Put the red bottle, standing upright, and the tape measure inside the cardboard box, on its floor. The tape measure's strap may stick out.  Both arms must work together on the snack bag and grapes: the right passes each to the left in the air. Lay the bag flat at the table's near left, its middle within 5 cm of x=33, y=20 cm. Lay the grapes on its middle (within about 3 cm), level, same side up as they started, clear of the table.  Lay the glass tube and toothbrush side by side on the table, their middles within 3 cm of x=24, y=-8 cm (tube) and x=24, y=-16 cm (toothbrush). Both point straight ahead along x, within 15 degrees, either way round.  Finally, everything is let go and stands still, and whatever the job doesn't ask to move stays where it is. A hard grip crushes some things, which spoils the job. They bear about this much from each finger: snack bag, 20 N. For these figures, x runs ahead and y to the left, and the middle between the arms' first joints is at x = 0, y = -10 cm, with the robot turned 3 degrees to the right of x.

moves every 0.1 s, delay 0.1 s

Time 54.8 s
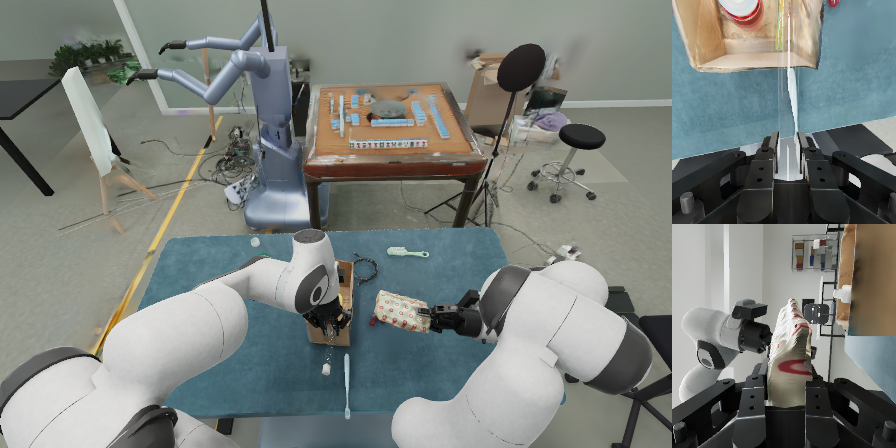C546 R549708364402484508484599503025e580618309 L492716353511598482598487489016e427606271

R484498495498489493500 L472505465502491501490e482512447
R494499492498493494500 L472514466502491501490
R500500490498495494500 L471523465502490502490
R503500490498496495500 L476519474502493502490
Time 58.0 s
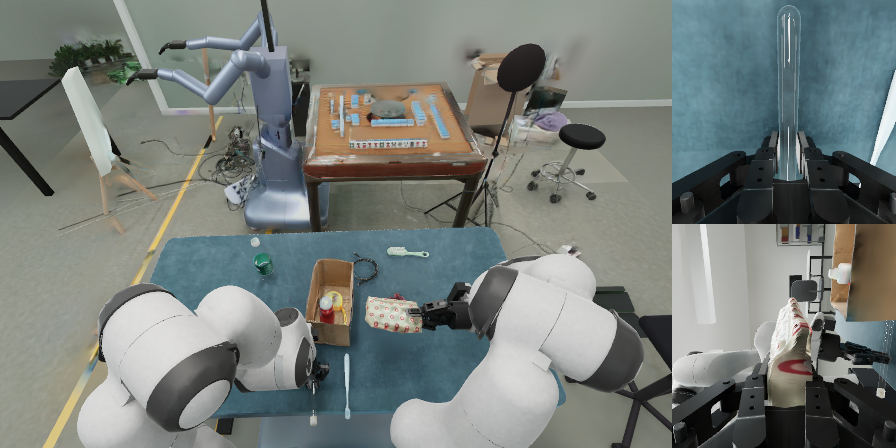C546 R544708362400492497492600500025e576615308 L477767338513598487599487506016e441609297

R501499502 L512503498498503499490
R501499502 L508502498
R501499502 L504502498
hold
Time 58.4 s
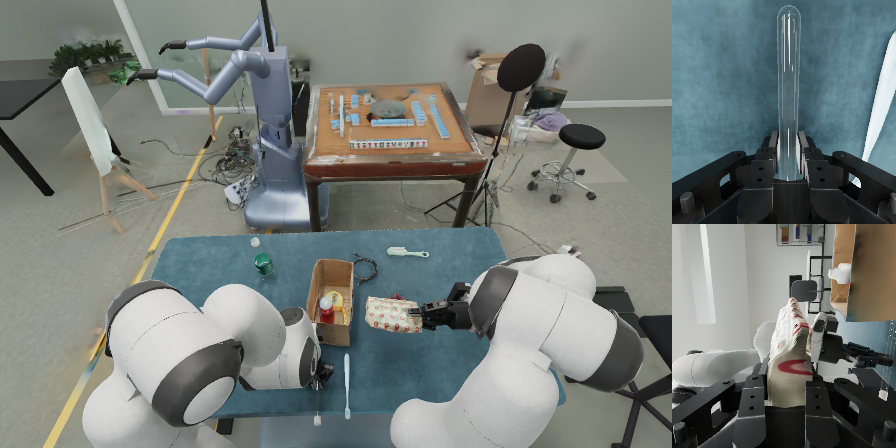C546 R544708362400492497492600500025e576616308 L480767338514598485599487503016e442609298

hold
L498499500
L498499500
L498499500
L498499500
L498499500
L498499500
L498499500
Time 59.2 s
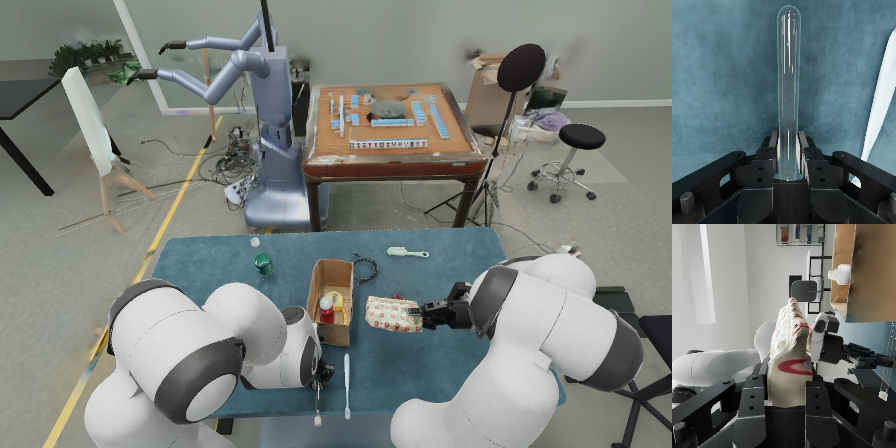C546 R544708362400492497492600500025e576616308 L480768338514598484599486503016e443609299

L498499500
L498499500500500500540
L498498500500500500540
L498499500500500500540
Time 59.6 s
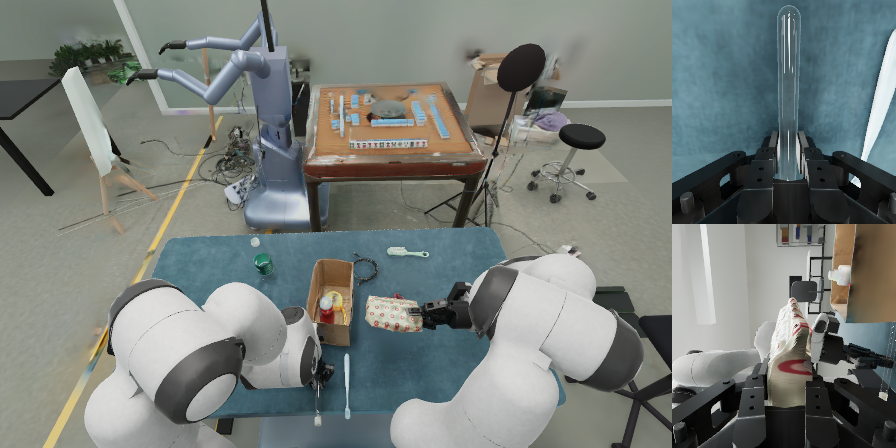C546 R544708363400492497492600500025e576616308 L480768338514598484599486503021e443609299

L498499500501500500540
L499482507501500500537
L500465514501500499526
L504444523501500494515
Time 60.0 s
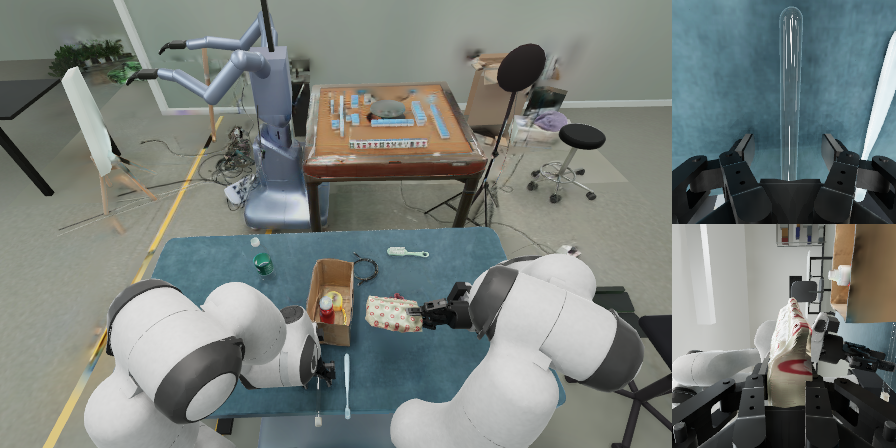C546 R544708363400492497492600500025e576616308 L480767338514598483599486503066e441609297

L507428530503498490500
L511428530504497484500
L513435526505498480500
L515447521504498476500
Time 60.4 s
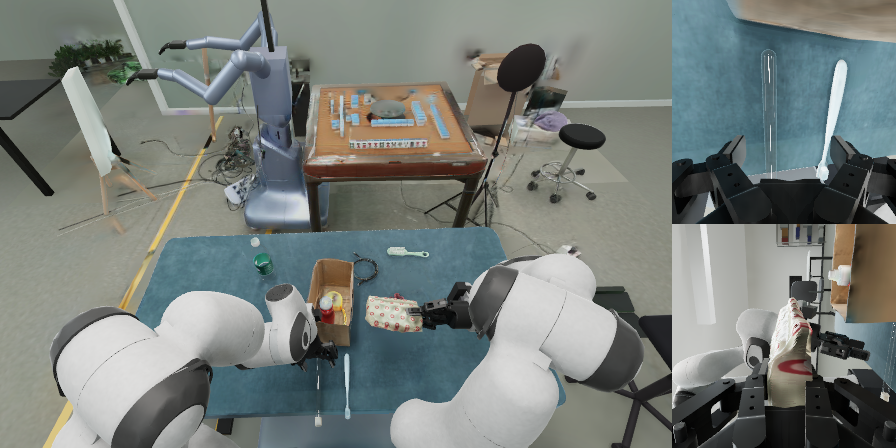C546 R544708363400492497492600500025e576616308 L483750347526595485597475505075e433606286

L517456517503498475500
L519461516503498475500
L522462516502498475500
L523461516502498475500
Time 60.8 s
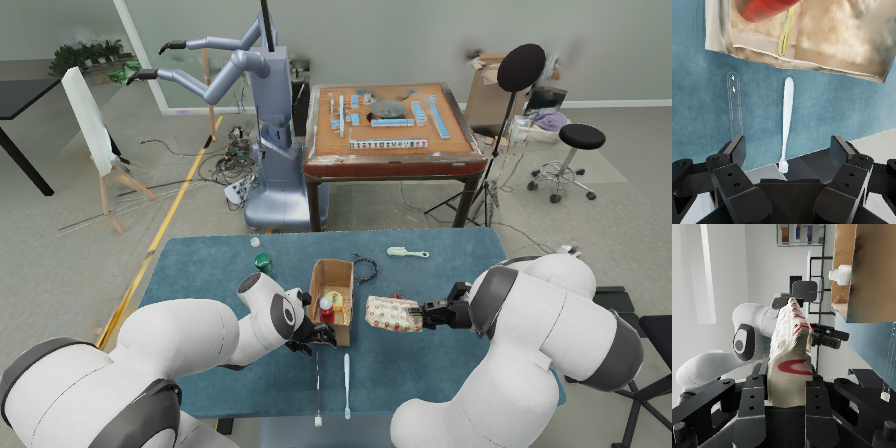C546 R544708363400492497492600500025e576616308 L486737353550586490587450505075e427606277

L523460516502498475500
L522460517502498475500
L522460517502498475500
L521460517502498475500
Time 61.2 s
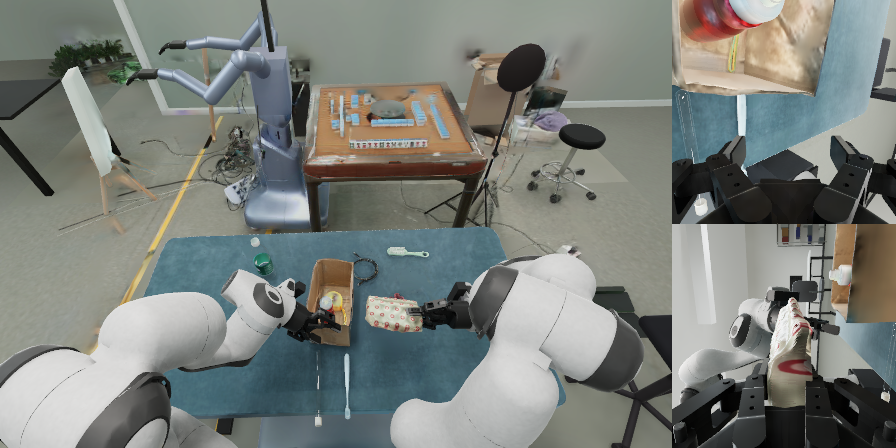C546 R544708363400492497491600500025e576616308 L491728358569572493573431505075e424606277

L521461517502498475500
L522464514502498475500
L524468511501498475500
L528475504501498476500
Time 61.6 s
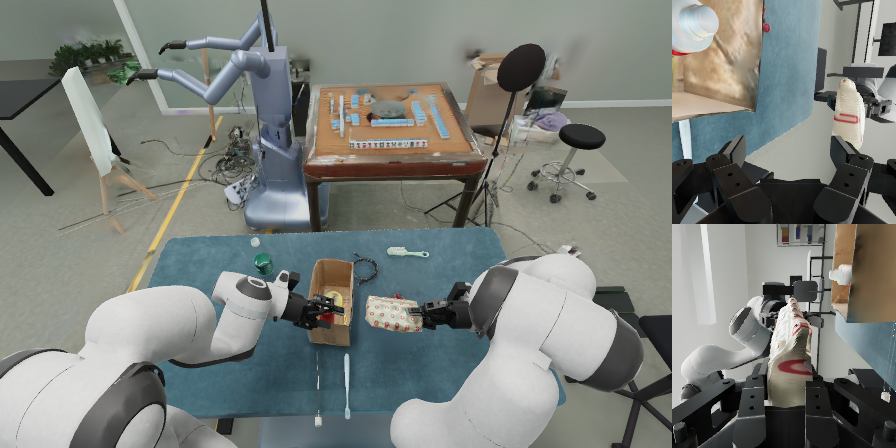C546 R544708363400492497492600500025e576616308 L497714364588547499547412503075e422606278

L532482499500499477500
L538491492500499479500
L543498487499500480500
L537505486498500486500
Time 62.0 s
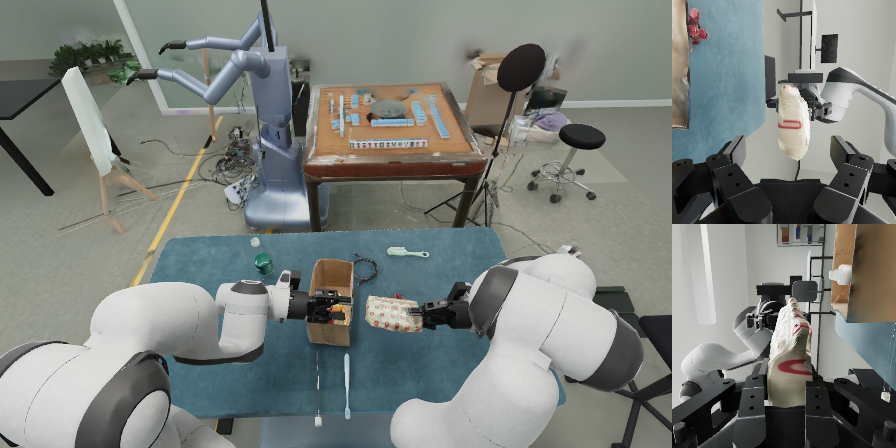C546 R544708363400491497492600500025e576616308 L507704365598522504522402500075e422606281

L537512487498501492500
L535514490497501497500
L535512492497502499500
L532511494497502500500
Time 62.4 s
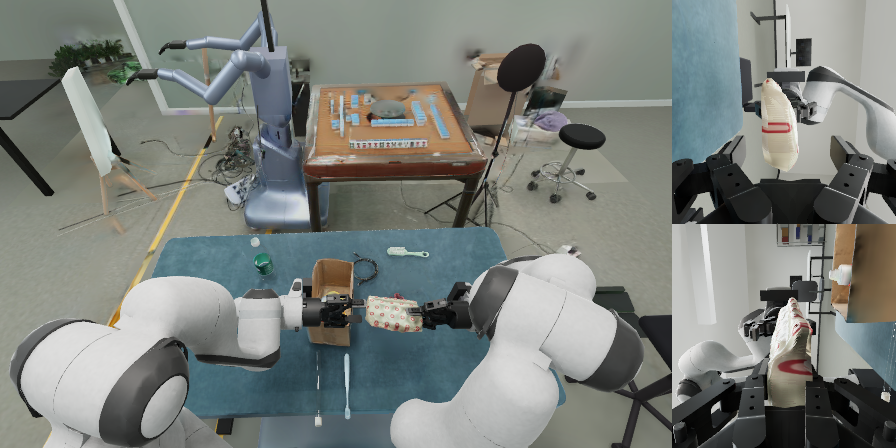C546 R544708363400491497491600500025e576616308 L516704363599510505510401499075e426606287

L528511496498503501500
L525512498498502502500
L522513498498502502500
L520513497497502503500
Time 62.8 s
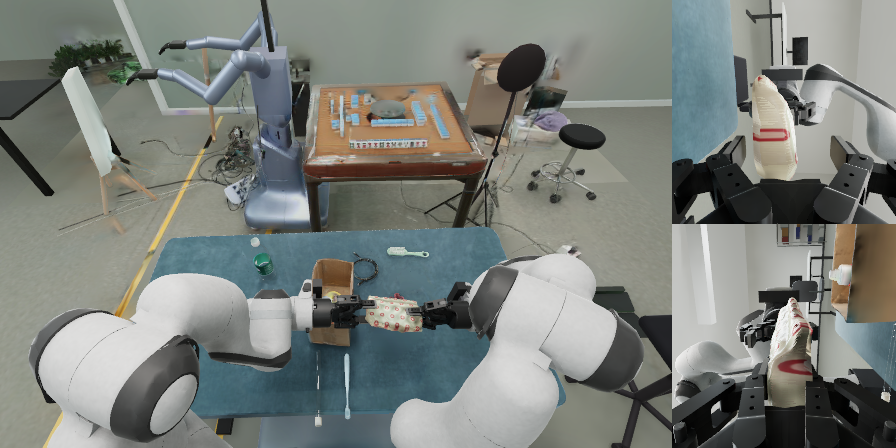C546 R544708363400491497491600500025e576616308 L523704363600509505509400498075e429606290

L519513497497502503500
L518513497497502503500
L518513497498502503500
L517514497498502504500
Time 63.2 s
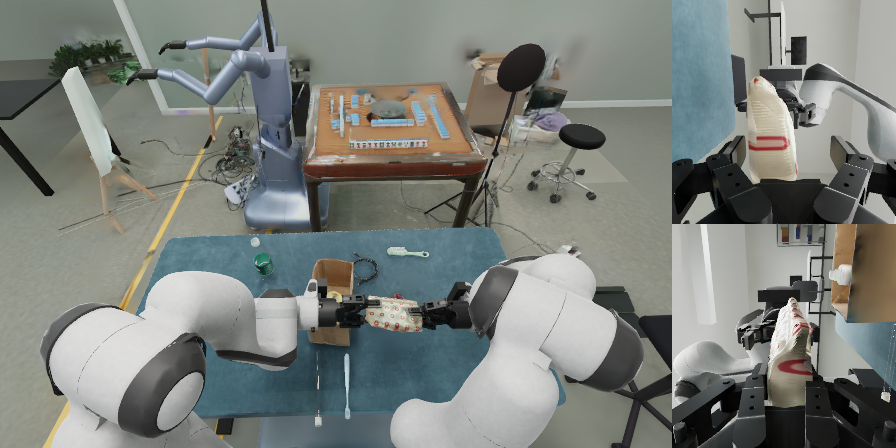C546 R544708363400491497491600500025e576616308 L526704363600508504508400499075e431606291

L514514496498501504500
L512513496497501504500
L510513496497501503500
L508512496497502503500
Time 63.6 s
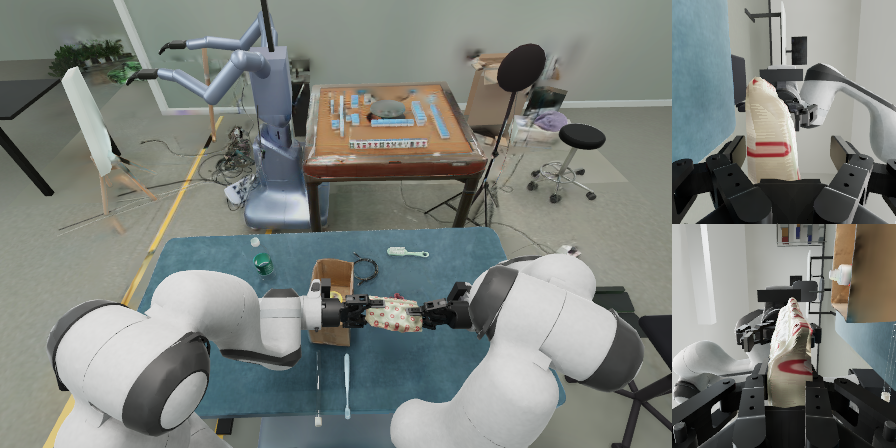C546 R544708363400491497491600500025e576616308 L528704363600508505508400499075e432607292

L508512496498502503500
L508512496498502503500
L507511497498501503500
L506508498498501503500
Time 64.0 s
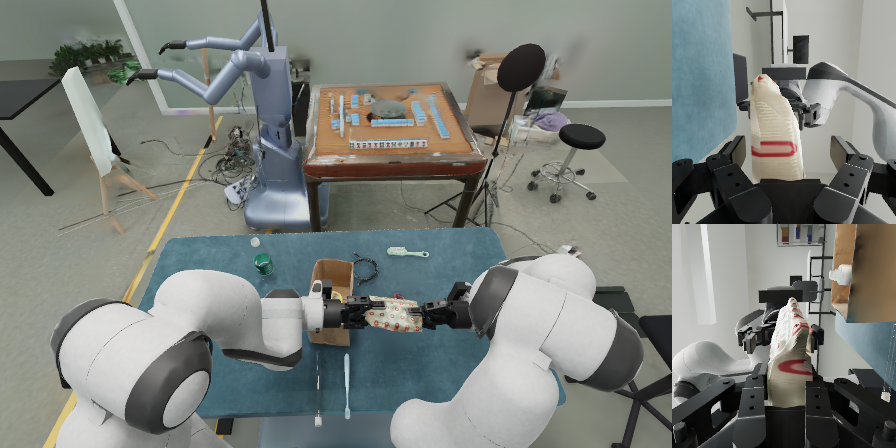C546 R544708363400491497491600500025e576616308 L528705363600509504509400499075e432607293

L503504500
hold
L499498501
L498497500
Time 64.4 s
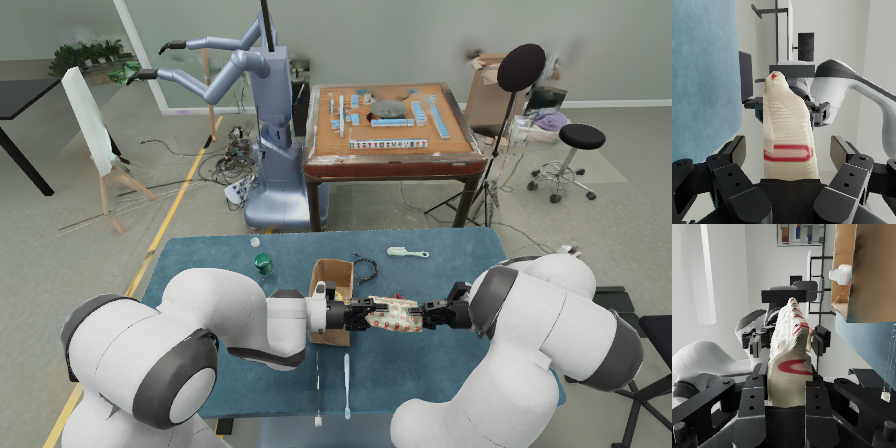C546 R544708363400491497491600500025e576616308 L530708362599512503512401499075e434607294

L498497500
L498497499
L498497499
L498497499
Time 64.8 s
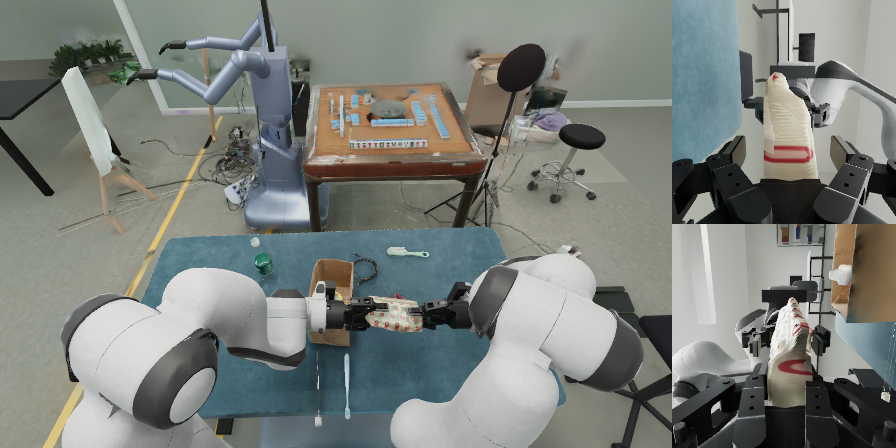C546 R544708363400491497492600500025e576616308 L530708362599512503512401501075e434607294

L498497499
L498497499
L498497499
L498497499500500499460
L498498499500500499460
L498498499500500499460
